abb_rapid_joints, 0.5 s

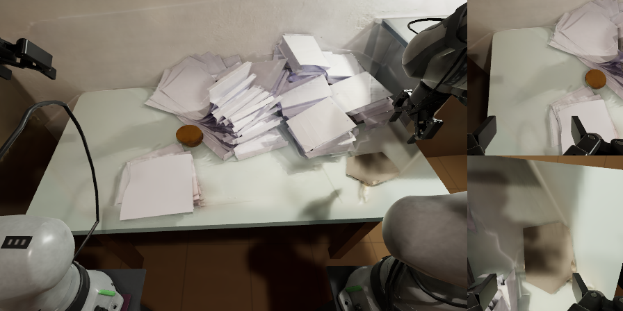R joints -21 -5 -1 -146 3 141 55, 417 -514 156, 0 3 -100, -99 -17 -1, 88. L joints 4 -65 7 -161 1 127 8, 351 401 404, 50 -2 -87, -2 -100 1, 88. Camera -107 -3 709, 62 -1 -78, -1 -100 0
T_ROB_R: MoveAbsJ [-21.0,-5.2,-1.1,-145.9,2.8,140.5,55.0], vmax, fine, tool0;
T_ROB_R: g_MoveTo 88.0;
T_ROB_L: MoveAbsJ [4.2,-64.5,7.0,-161.5,1.3,126.6,8.1], vmax, fine, tool0;
T_ROB_L: g_MoveTo 88.4;

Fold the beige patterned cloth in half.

T_ROB_R: MoveAbsJ [-20.3,-4.6,-2.0,-145.1,2.2,139.6,55.0], vmax, fine, tool0;
